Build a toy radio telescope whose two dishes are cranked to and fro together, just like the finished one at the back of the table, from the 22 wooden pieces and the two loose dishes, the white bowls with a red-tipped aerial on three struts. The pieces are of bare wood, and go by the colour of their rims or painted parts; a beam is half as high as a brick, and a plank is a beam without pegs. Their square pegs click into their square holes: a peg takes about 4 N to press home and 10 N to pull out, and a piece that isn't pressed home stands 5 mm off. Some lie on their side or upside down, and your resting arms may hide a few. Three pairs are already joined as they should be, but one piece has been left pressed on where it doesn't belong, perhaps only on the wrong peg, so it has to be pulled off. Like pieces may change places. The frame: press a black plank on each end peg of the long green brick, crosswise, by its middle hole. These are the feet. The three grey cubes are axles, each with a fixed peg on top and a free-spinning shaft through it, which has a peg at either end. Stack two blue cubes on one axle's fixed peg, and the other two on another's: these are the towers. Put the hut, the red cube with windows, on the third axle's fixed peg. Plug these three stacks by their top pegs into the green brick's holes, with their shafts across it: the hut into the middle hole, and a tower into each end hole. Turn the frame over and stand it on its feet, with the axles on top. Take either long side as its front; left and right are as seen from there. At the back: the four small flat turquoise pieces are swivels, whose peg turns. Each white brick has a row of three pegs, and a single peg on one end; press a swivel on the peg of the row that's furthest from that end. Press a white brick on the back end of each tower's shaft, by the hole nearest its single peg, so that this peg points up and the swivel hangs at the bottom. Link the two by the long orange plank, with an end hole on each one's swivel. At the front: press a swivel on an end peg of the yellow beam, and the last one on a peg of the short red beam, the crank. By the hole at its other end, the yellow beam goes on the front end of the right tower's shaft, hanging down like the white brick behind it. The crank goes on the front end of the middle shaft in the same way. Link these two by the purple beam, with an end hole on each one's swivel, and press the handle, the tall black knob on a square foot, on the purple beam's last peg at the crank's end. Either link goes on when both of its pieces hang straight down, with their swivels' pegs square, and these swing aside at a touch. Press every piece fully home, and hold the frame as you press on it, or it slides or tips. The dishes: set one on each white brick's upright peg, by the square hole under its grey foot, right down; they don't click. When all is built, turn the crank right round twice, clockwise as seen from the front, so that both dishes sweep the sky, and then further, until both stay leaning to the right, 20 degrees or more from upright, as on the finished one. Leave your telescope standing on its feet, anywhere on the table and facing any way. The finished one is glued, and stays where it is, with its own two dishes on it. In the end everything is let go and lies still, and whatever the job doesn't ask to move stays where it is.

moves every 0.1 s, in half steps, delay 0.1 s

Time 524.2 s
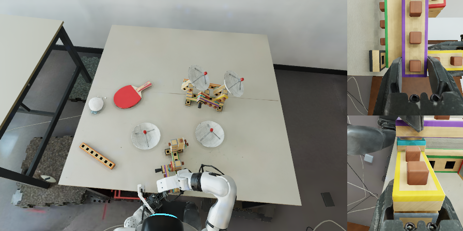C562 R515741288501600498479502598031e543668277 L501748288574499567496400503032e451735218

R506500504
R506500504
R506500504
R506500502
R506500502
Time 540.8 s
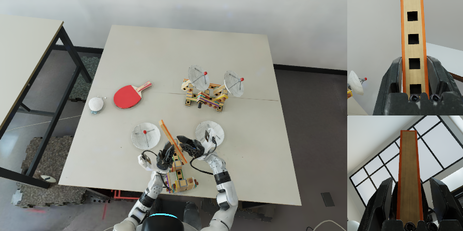C562 R510686322422441519479554581047e557710271 L503687321535426558519445418032e467736258

hold
hold
hold
hold
R480488505498498496500
R461472511500494494500
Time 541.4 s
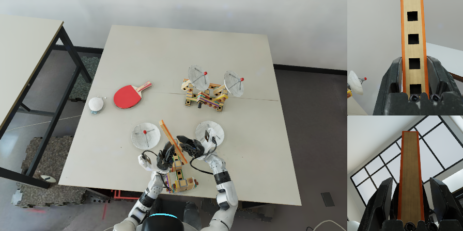C562 R510686322422440518478553582047e557710272 L504686321535426558519445418032e467736258

R455468511499494492500
R461478513497496492500
R478494507496498494460e483502509
R490500505496498496460e486508505
R498504502500500496467
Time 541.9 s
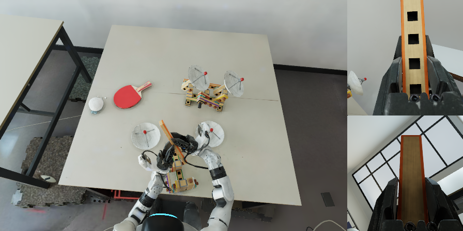C562 R502680324420442515477554581032e553707275 L504686321535426557519446418032e467736258

R500504502500500496469
R500504502500500496469
R500504500500500498469
hold
hold
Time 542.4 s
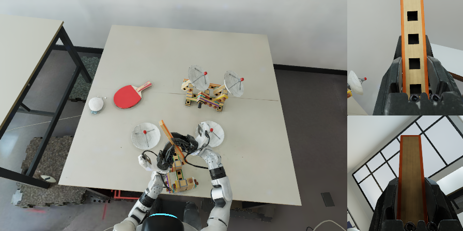C562 R502680324419443515477555580031e552708275 L504686321535426557519446418032e467736258

hold
hold
L498500500500500500520
L498500502500500500520
L500500502500500500517
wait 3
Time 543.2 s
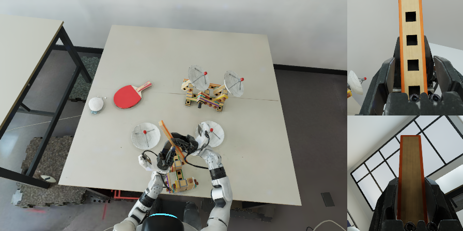C562 R502681324419444516478555581031e553708275 L504686321535426557519446418050e466737258

hold
R526504500492504501490 L489522485
R552512498486506499490 L480546469500498504500
R570518499480508499490 L482552465499502518500
R566520496478506501490 L494542468500510532500
R566524498476508502490e524526468 L506528478501514542500
